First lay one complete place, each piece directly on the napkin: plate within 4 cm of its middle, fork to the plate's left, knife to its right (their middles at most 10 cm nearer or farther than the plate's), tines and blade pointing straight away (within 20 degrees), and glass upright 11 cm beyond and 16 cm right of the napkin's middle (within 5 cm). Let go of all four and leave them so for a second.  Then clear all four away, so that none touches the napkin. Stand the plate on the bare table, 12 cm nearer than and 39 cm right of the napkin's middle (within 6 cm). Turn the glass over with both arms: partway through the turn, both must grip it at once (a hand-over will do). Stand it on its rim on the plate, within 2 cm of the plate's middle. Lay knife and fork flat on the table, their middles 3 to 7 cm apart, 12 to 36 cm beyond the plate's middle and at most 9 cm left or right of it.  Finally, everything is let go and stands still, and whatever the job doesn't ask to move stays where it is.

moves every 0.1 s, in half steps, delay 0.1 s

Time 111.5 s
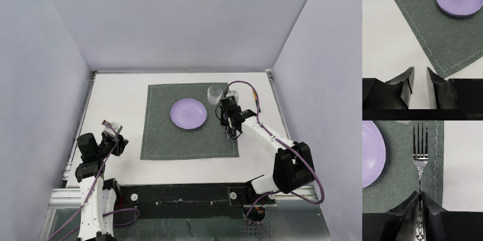C559 R553714378505576565600496497005 L434707348541543581589500455025

R556490545510488509496
R547490540512490508496
R535496549511488507496
R529502560509486507496
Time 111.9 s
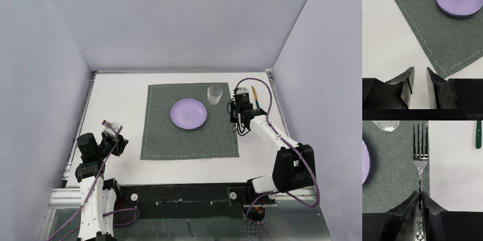C559 R564713383505575565600497497005 L434707348541543581589500455025

R536508574509486507496
R532494569511490507496
R525476584520488507496
R521470595522488507496
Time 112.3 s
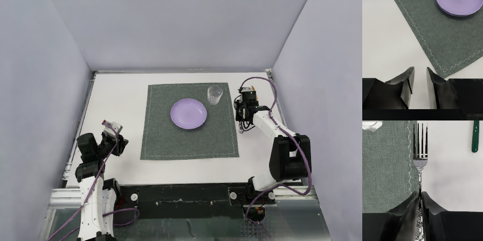C559 R572720388504579561600497498005 L434707348541543581589500455025

R530476606522488507496
R527478588519492506496
R526480586517492506496
R525476589519490506496
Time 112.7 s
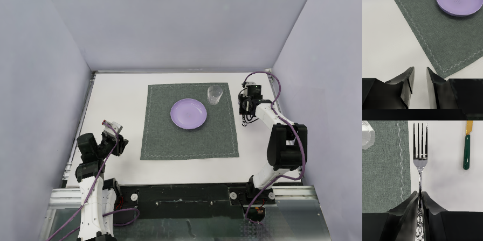C559 R577722398502578562600498499005 L434707348541543581589500455025

R533478603519490506496
R528480586517492504496
R527482584517492504496
R528480586517490504496
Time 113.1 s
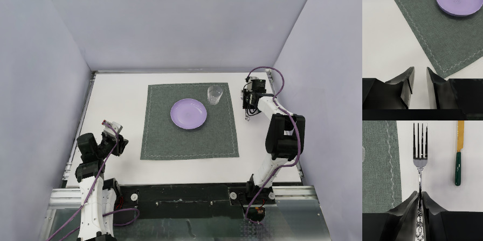C559 R583724409502578562600498499005 L434707348541543581589500455025

R535482598517492504496
R530482580515492505496
R529500570513492506496
R521510561510492505496
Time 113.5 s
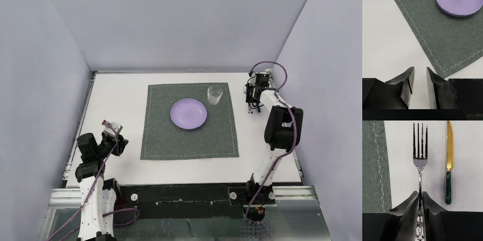C559 R590726420502576564600498499005 L434707348541543581589500455025

R521512561512492504496
R515518550512492504496
R509512540515492505496
R503500537519492504496
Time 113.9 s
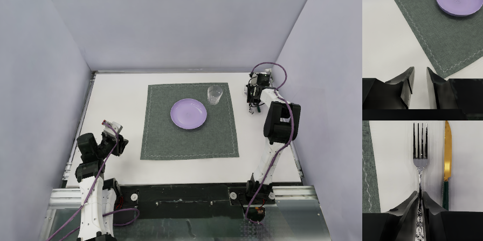C559 R593734423501579562600499500005 L434707348541543581589500455025

R500490539519494504496
R498490535519494504496
R498494529517494504496
R497496527517494504496
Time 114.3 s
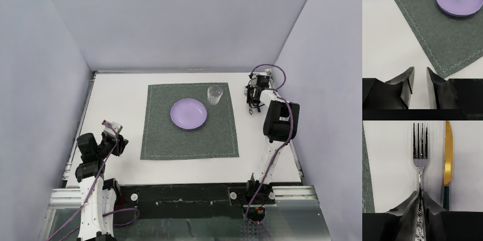C559 R594736425500578563600499501005 L434707348541543581589500455025

R498498524517494504496
R497502520514494503496
R497506516512494504496
R497504514510494505496
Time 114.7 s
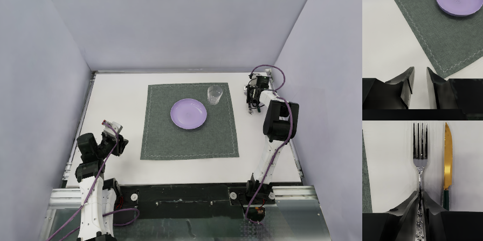C559 R594737427501576565600499501005 L434707348541543581589500455025

R496498512510494505496
R495498510508494505496
R495498508508496505496
R495498508508496505496
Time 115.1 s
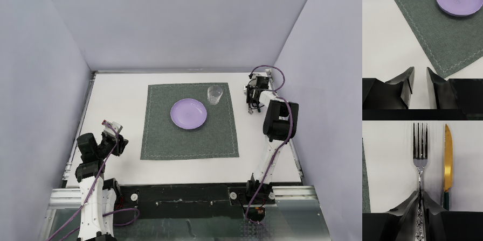C559 R594737427500576565600499501005 L434707348541543581589500455025

R495498508508496505496
R495498508508496503496
R496496506505496502496
R498496505
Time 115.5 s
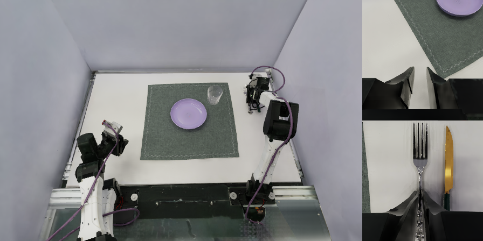C559 R594738428498574568600500502005 L434707348541543581589500455025

R499496503
R501496502
hold
hold
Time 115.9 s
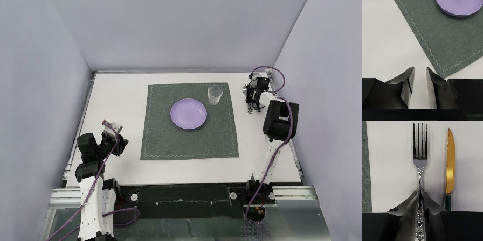C559 R593738428497573568600501503005 L434707348541543581589500455025

hold
R502498499500500500522
R502498499500502500522
R500498500500502500519
hold
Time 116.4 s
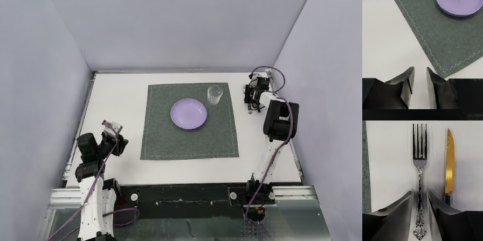C559 R593738428497573568600501503025 L434707348541543581589500455025

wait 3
R500474500
R500448500
R499420498
R498388501502500499500
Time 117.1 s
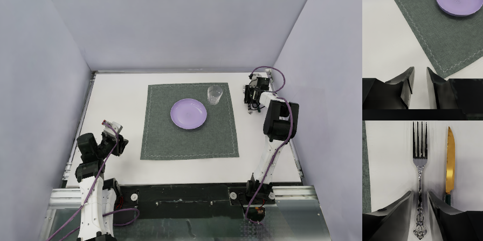C559 R593738427497575566600501503025 L434707348541543581589500455025

R482376486503492492500
R463378465503484486500
R456402452501482485500
R442436436495476481500
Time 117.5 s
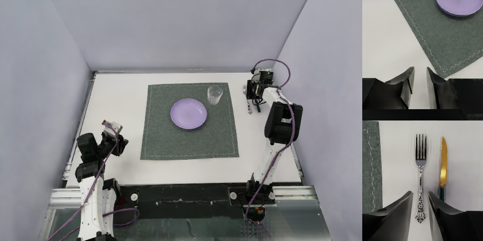C559 R591722426497573569600498507025 L434707348541543581589500455025

R435468424488472479500
R436486415484470476500
R436482415488470473500
R438472416492470473500
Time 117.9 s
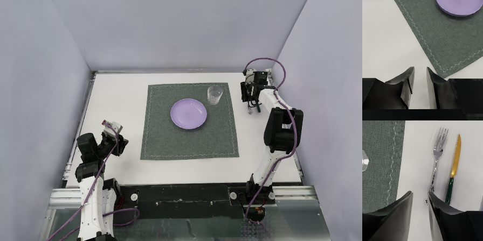C559 R581720416494577564597490521025 L434707348541543581589500455025

R440466420494470472500
R441468422494470472500
R442472421491470471500
R444478419489472472500
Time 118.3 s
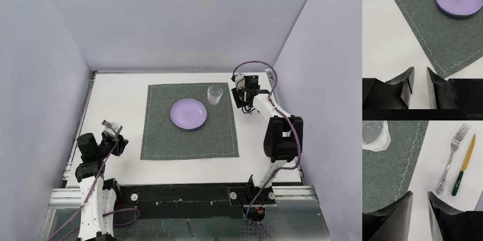C559 R570716405493578562591480536025 L434707348541543581589500455025

R442482419489472472500
R441482422489472472500
R444484425489472472500
R440484433489472470500
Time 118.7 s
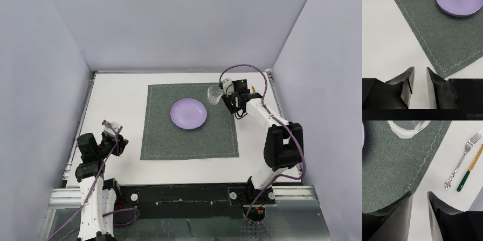C559 R558714396492581558582472550025 L434707348541543581589500455025

R439486435489472470500
R441488441489474470500
R437486453491474471500
R434482467493476471500
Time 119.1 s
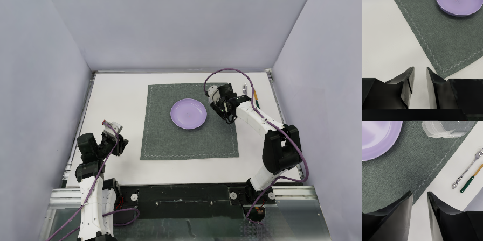C559 R547715387493585552569466564025 L434707348541543581589500455025

R430478479496476472500
R425486483493476471500
R427500476491476469500
R431504475490476467500
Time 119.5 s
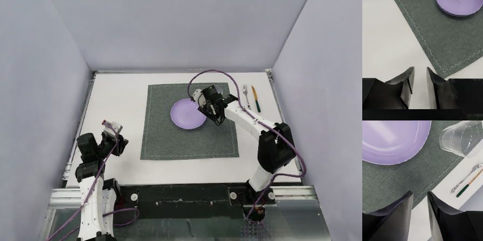C559 R533713385494586551556461573025 L434707348541543581589500455025

R432504468490474467500
R433502465492474467500
R436502462492474469500
R438504459492476469500
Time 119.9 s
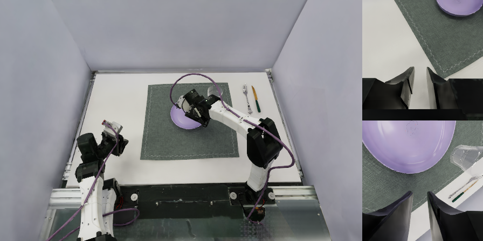C559 R519714381497588547540458582025 L434707348541543581589500455025

R447504460493478471500
R456504463494480472500
R469502469495484474500
R483498477496488478500
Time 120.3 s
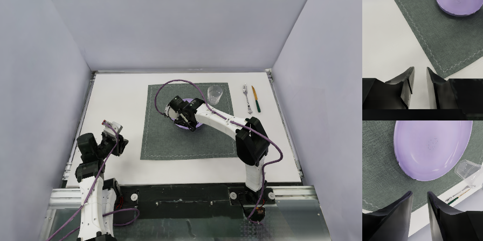C559 R508717375499590544526457587025 L434707348541543581589500455025

R488496481497490480500
R491494482497492482500
R492494484497492482500
R492496484498492484500
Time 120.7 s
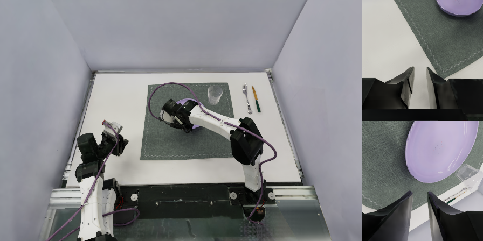C559 R505717373501590543521458588025 L434707348541543581589500455025

R494496485498492484500
R495496487498492484500
R493494488499492485500
R496494489499494485500
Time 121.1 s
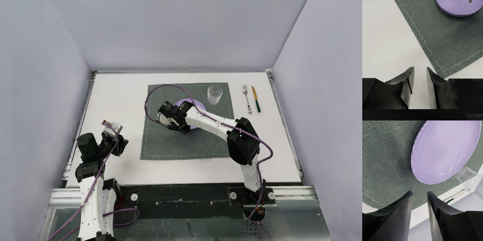C559 R502718372502591542517458589025 L434707348541543581589500455025

R503494490500496487500
R506492493500496487500
R509492495500498489500
R509492495500498489500
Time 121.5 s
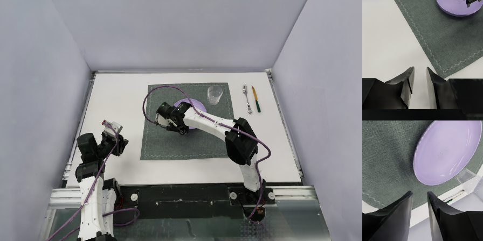C559 R502718371503591542516458589025 L434707348541543581589500455025

R507492497500498489500
R507492497501498491500
R505496496500498494500
R505498496
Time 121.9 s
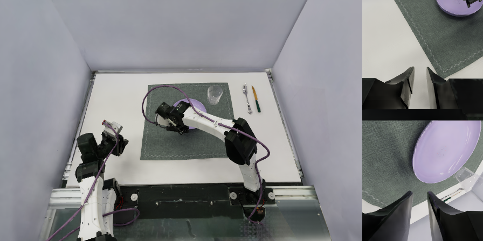C559 R502717371506590542513457589025 L434707348541543581589500455025

hold
hold
hold
hold
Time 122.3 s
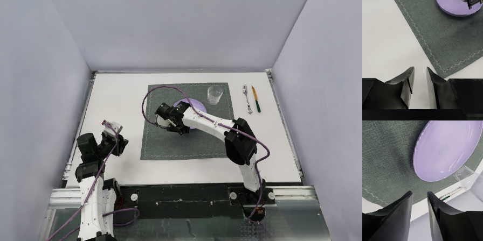C559 R503717370507590542512457590025 L434707348541543581589500455025

R498522505
R498542507
R498562511
R502578510
R502566510
R500558513
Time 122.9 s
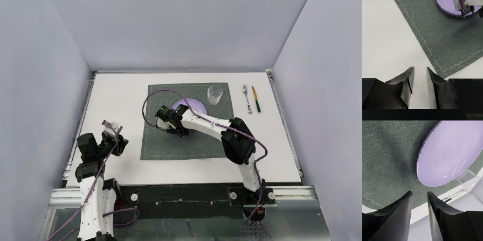C559 R503725371508591541511458590025 L434707348541543581589500455025

R500546517
R502542516
R506544517
R509540514
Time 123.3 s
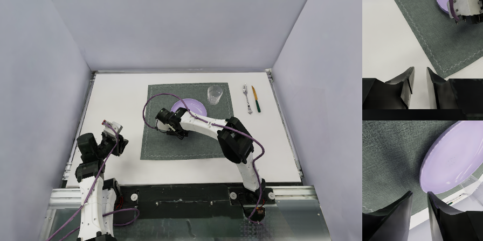C559 R502729372506590542511457590025 L434707348541543581589500455025

R509538514
R509532512
R509532512
R511532511
